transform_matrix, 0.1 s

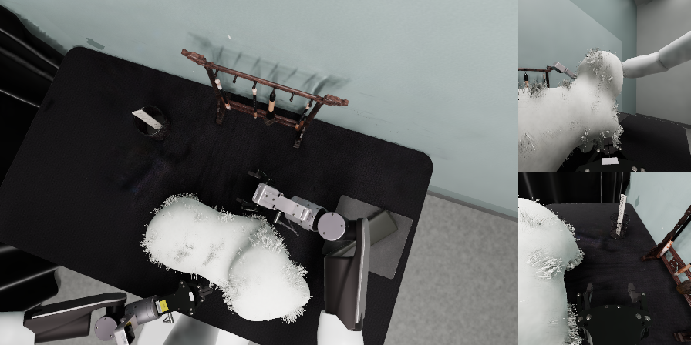R 573 -3 155, 6 85 -52, 100 -6 1, 67. L 295 0 159, 63 -77 6, -78 -63 -1, 0. Camera 570 -37 972, 6 2 -100, 35 -94 0
right matrix: 0.023 0.998 0.056 0.573 0.520 -0.059 0.852 -0.003 0.854 0.010 -0.520 0.155; gripper: 0.067
left matrix: -0.045 -0.776 0.629 0.295 0.044 -0.631 -0.775 0.000 0.998 -0.008 0.062 0.159; gripper: 0.000

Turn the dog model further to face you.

right matrix: 0.023 0.999 0.047 0.573 0.530 -0.052 0.847 0.002 0.848 0.006 -0.530 0.152
left matrix: -0.042 -0.771 0.635 0.297 0.052 -0.637 -0.769 -0.006 0.998 0.001 0.066 0.156
